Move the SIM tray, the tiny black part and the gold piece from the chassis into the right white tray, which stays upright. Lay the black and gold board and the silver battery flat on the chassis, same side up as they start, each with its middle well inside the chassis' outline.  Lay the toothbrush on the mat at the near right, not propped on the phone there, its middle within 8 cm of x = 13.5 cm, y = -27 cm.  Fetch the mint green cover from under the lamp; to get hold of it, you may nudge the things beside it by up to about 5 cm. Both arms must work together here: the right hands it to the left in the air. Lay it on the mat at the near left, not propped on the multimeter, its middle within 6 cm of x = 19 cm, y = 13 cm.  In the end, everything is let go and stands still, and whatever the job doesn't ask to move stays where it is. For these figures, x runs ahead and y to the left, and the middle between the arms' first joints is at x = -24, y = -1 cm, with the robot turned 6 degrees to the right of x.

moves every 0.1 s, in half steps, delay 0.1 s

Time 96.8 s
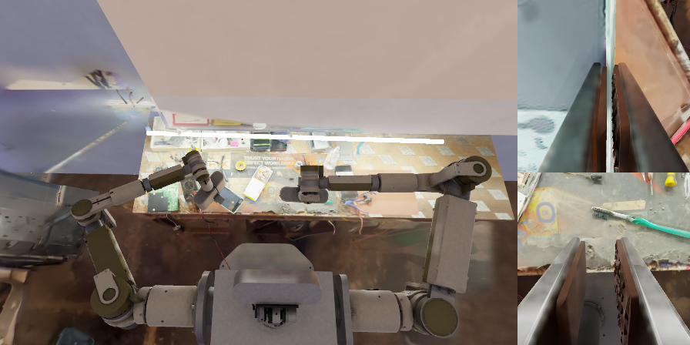C569 R533775333502594533600500494014 L447819338500600501441501419002

L499530497
L501506498
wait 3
L500502500
L500504500
L500506500
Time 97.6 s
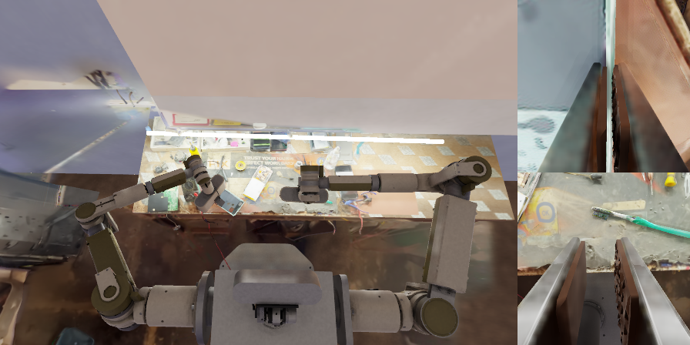C569 R533775333502594533600500494014 L447825338500600501441501419002

L500506500
L500504500
L500504500
L500506500
L500506500
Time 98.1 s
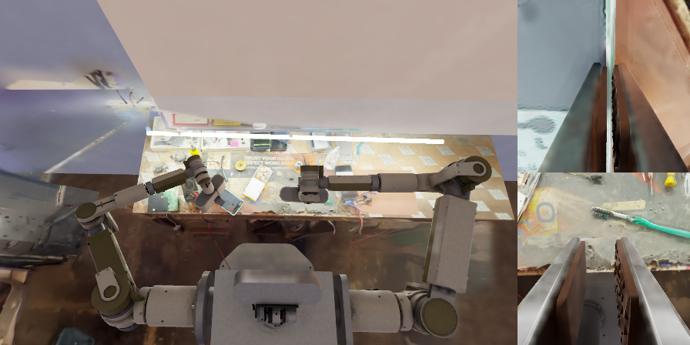C569 R533775333502594533600500494014 L447826338500600501441501419002

L500504500
L500504500
L500506500
L500506500
L500500500
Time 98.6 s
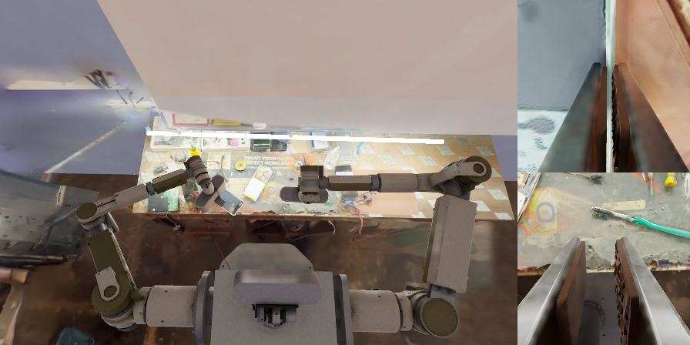C569 R533775333502594533600500494014 L447827338500600501441501419002

hold
hold
L500498500
L500496500
hold
L500500500500500500514
L500500500500500500512
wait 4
L500486500
L498472499
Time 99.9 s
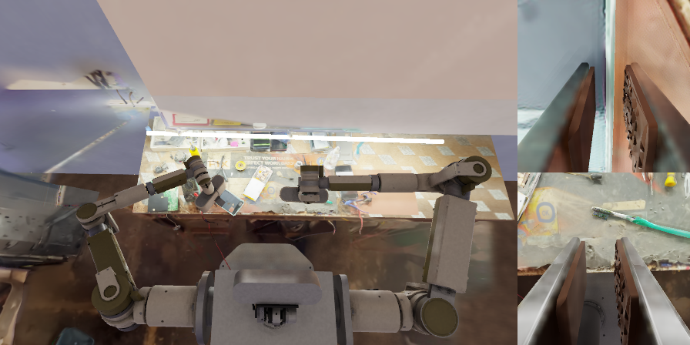C569 R533775333502594533600500494014 L447827338500600501441501419013

L499438502
L499408502
L501400504
L501398504
L501442503
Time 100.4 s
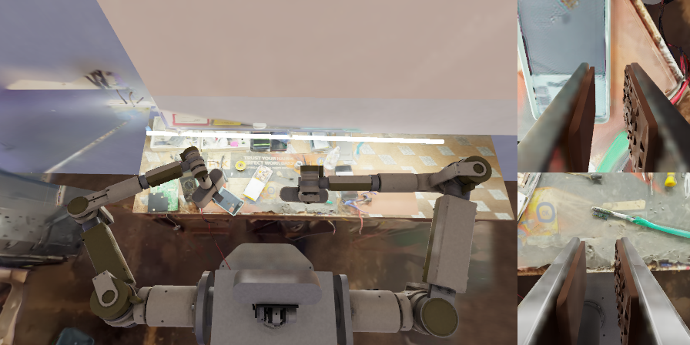C569 R533775333502594533600500494014 L447807338500600500441500419013

L501486503
hold
hold
hold
hold
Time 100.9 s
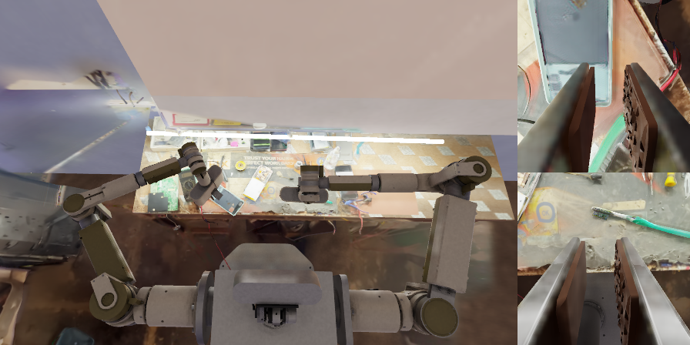C569 R533775333502594533600500494014 L447802338500600501441501419013

hold
hold
hold
hold
hold
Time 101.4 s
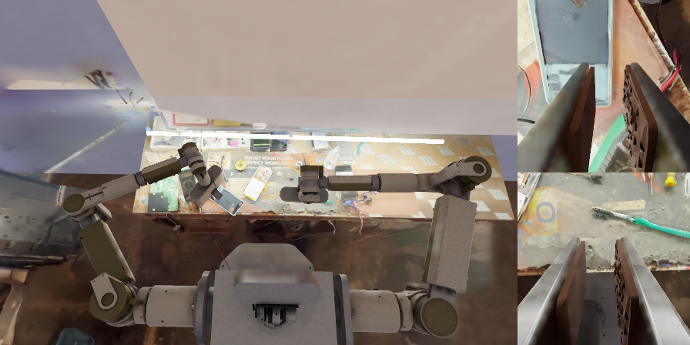C569 R533775333502594533600500494014 L447802338500600501441501419013

hold
hold
hold
hold
hold
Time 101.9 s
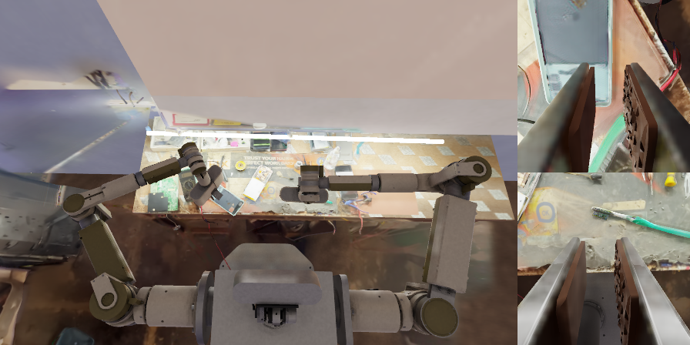C569 R533775333502594533600500494014 L447802338500600501441501419013

done
